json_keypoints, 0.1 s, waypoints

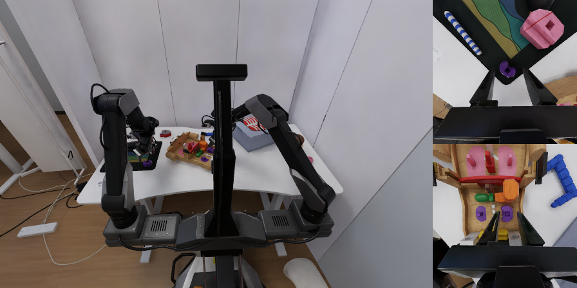R 406 28 84, 29 45 -84, 86 -52 2, 35. L 343 367 59, 27 30 -92, 78 -62 2, 56. Camera -367 25 673, 79 -2 -61, -3 -100 0
{"right": {"points": [371.1, -26.4, 185.0, 382.2, 42.1, 83.2, 429.3, 13.6, 84.1]}, "left": {"points": [311.6, 330.7, 168.6, 373.1, 343.5, 59.5, 313.7, 390.7, 57.9]}}

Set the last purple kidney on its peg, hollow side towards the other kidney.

{"right": {"points": [372.0, -28.2, 185.3, 383.1, 41.2, 84.4, 429.3, 13.5, 84.8]}, "left": {"points": [311.3, 328.8, 167.0, 372.5, 341.0, 57.5, 312.2, 389.3, 56.4]}}
